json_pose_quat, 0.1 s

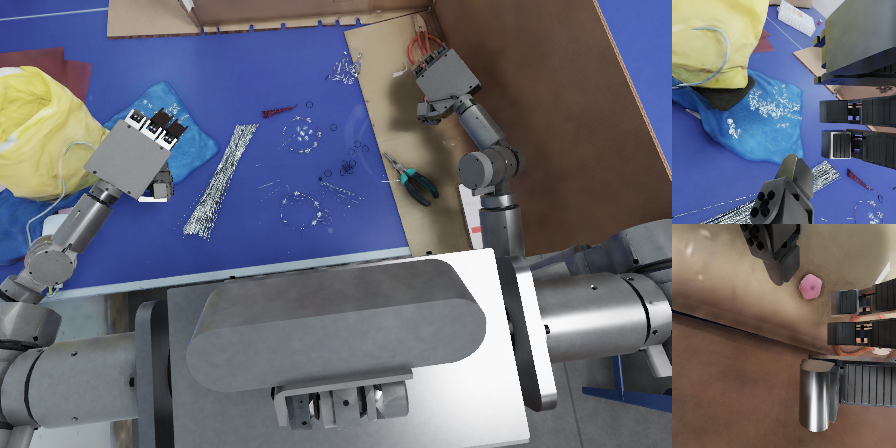R 491 -301 60, 9 -30 -95, -99 10 -13, 41, tips -59 -65 137, -69 -115 136, -44 -131 133, -5 -90 64. L 381 310 169, 21 13 -97, 95 -25 17, 22, tips -57 92 119, -57 117 115, -34 140 123, -11 105 32. Camera 65 -2 910, 17 -2 -99, -12 -99 0
{"right": {"position": [0.491, -0.301, 0.060], "rotation": [0.065, 0.657, -0.737, 0.143], "gripper": 0.041, "thumb": [-0.059, -0.065, 0.137], "index": [-0.069, -0.115, 0.136], "middle": [-0.044, -0.131, 0.133], "ring": [-0.005, -0.090, 0.064]}, "left": {"position": [0.381, 0.310, 0.169], "rotation": [0.013, 0.782, 0.611, 0.125], "gripper": 0.022, "thumb": [-0.057, 0.092, 0.119], "index": [-0.057, 0.117, 0.115], "middle": [-0.034, 0.140, 0.123], "ring": [-0.011, 0.105, 0.032]}}

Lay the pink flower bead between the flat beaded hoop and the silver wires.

{"right": {"position": [0.490, -0.301, 0.059], "rotation": [0.061, 0.655, -0.741, 0.131], "gripper": 0.044, "index": [-0.069, -0.115, 0.135], "middle": [-0.044, -0.130, 0.133]}, "left": {"position": [0.381, 0.309, 0.168], "gripper": 0.023, "thumb": [-0.057, 0.092, 0.118], "index": [-0.057, 0.117, 0.114], "middle": [-0.033, 0.140, 0.123]}}
